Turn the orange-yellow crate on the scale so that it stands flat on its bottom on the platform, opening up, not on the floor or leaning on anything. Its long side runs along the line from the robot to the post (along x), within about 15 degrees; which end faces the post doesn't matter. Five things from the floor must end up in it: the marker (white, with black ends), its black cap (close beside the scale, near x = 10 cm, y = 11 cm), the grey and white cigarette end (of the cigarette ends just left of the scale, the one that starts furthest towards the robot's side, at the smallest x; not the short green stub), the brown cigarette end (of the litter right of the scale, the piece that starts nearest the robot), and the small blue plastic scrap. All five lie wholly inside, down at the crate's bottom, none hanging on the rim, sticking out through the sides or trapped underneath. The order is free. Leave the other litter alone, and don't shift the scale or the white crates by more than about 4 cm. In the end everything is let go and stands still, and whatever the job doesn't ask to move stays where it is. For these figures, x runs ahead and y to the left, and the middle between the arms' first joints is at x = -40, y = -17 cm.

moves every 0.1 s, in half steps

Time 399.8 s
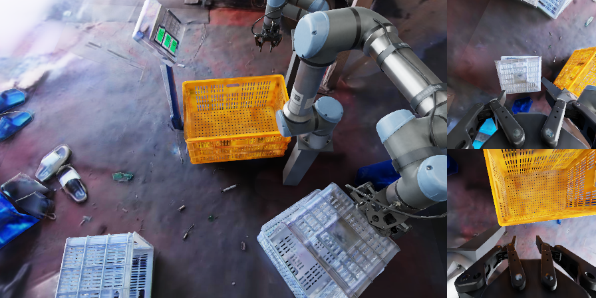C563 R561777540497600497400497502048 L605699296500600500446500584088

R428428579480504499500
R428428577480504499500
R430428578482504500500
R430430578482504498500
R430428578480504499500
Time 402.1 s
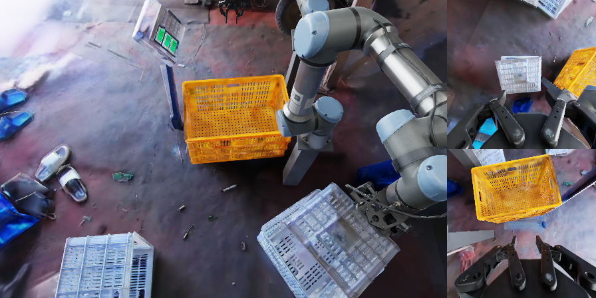C563 R518761570498595469400500508048 L605699296500600500446500584088

R414618488
R414638488500496500500
R420656489
R430672489
R442686492500496500500
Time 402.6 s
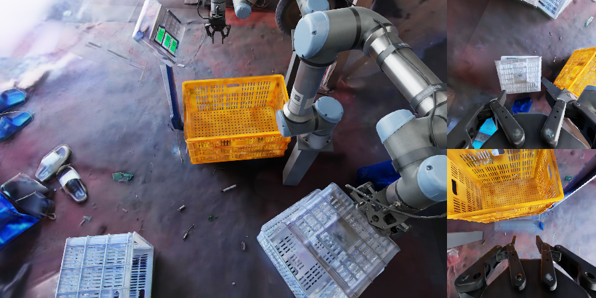C563 R498797567498595469400500506048 L605699296500600500446500584088

R457698494
R475710495
R498716498500498500500
R518720502
R537718503500496500500
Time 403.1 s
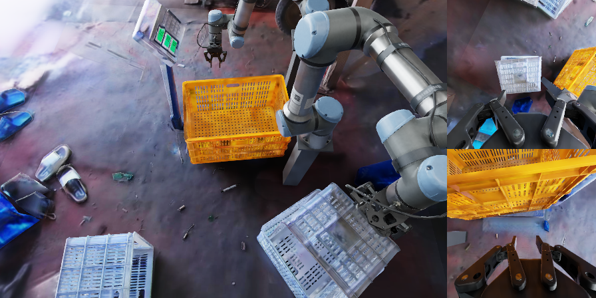C563 R496845567499595469400500504048 L605699296500600500446500584088

R557714506
R576704508500496500500
R594694511
R605678512500496500500
R615662513
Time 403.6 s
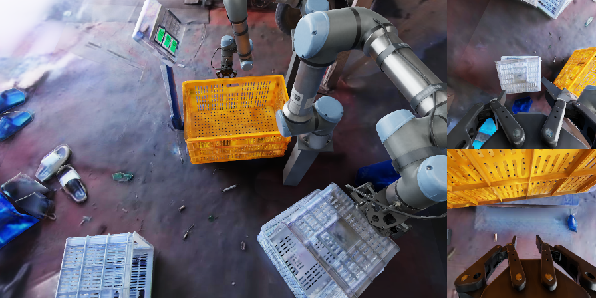C563 R515889569499595469400500501048 L605699296500600500446500584088

R619644514
R621626514500498500500
R617606514
R609588513
R596570511500498500500
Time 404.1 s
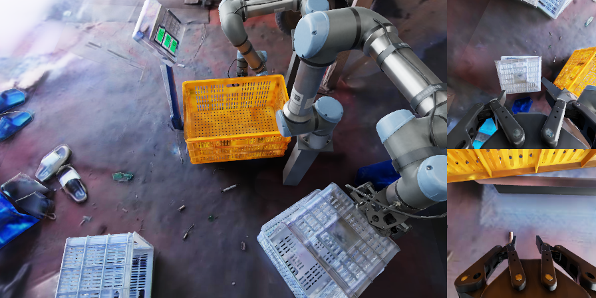C563 R541914572500595469400500500048 L605699296500600500446500584088

R578554509
R557538506
R535522503
R516510502
R504502499
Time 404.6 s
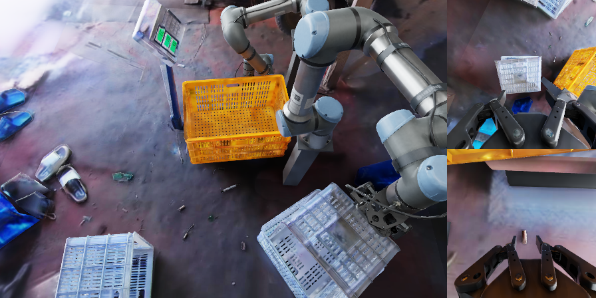C563 R550921573500595469400500500048 L605699296500600500446500584088

hold
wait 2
R500524498500498500500
R501570496
R505588495500496498500
R506558497
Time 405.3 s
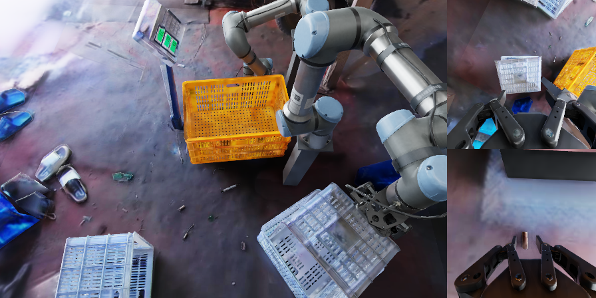C563 R551931573501595469400500498048 L605699296500600500446500584088

R504516499
hold
hold
hold
R500500500500500500460
R500500500500500500460
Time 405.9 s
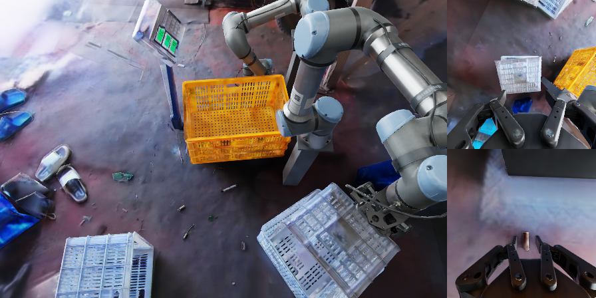C563 R551932572501595469400500498038 L605699296500600500446500584088

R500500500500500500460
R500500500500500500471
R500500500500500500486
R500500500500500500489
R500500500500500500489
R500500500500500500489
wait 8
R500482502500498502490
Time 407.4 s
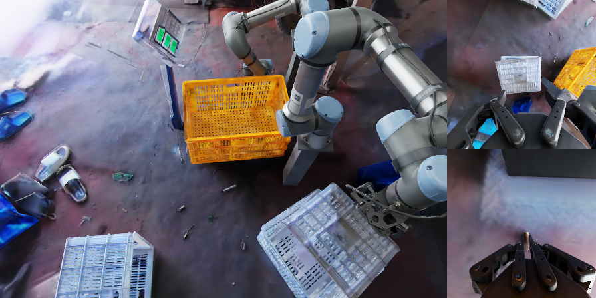C563 R551932572501595469400500498012 L605699296500600500446500584088

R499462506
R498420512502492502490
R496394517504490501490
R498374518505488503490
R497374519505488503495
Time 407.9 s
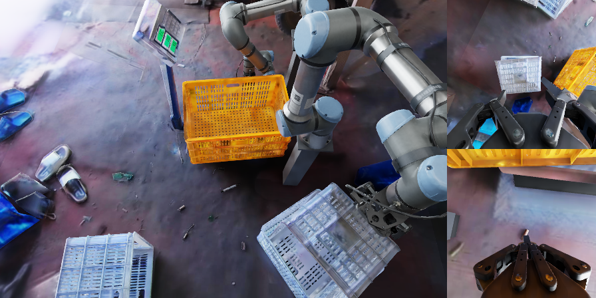C563 R551912575502596471400499491001 L605699296500600500446500584088

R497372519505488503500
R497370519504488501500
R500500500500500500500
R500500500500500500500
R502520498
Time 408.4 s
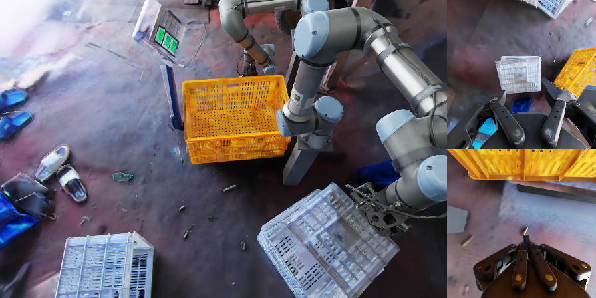C563 R551900577502596473401498487001 L605699296500600500446500584088

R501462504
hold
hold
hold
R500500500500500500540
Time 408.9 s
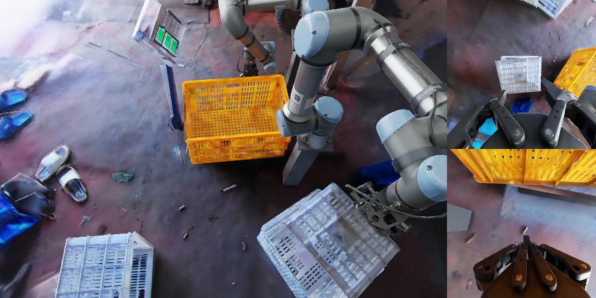C563 R551897577502596473401498486002 L605699296500600500446500584088

R500500500500500500540
R500500500500500500540
R500500500500500500540
R500500500500500500540
R500500500500500500529
